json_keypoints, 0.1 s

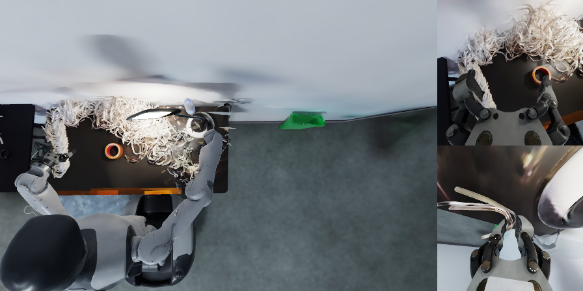R 507 -501 45, 11 -7 -99, 87 50 6, 19. L 461 336 251, 79 -23 -57, -30 -95 -3, 121. Camera 320 -509 1501, 10 0 -99, -2 -100 0
{"right": {"points": [493.7, -492.2, 164.0, 490.6, -510.3, 43.8, 524.0, -491.1, 46.3]}, "left": {"points": [366.0, 363.5, 319.1, 439.9, 268.8, 249.0, 481.7, 403.0, 252.7]}}

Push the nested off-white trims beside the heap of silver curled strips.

{"right": {"points": [480.6, -472.6, 201.5, 492.4, -489.8, 82.7, 513.6, -478.3, 85.6]}}
